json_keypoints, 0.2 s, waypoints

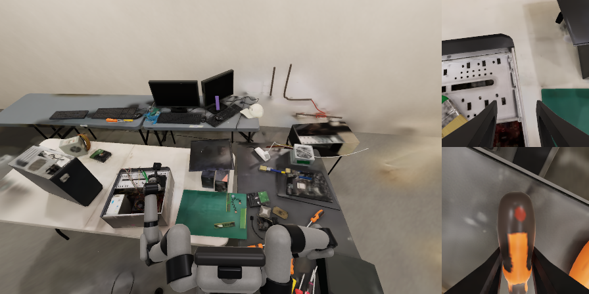R 88 -129 38, -8 -5 -100, 92 37 -9, 28. L 524 401 246, 70 -7 -71, -9 -100 0, 39. Camera -115 14 1223, 68 2 -73, 1 -100 -2
{"right": {"points": [97.1, -123.9, 157.8, 65.6, -138.3, 40.4, 110.2, -120.4, 36.2]}, "left": {"points": [439.5, 409.4, 331.2, 520.8, 372.1, 245.9, 526.4, 430.7, 245.9]}}

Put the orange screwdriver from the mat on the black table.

{"right": {"points": [90.0, -121.0, 136.8, 73.2, -129.0, 17.8, 91.7, -121.3, 16.4]}, "left": {"points": [439.5, 409.5, 331.2, 520.7, 371.7, 245.9, 526.4, 431.4, 245.9]}}
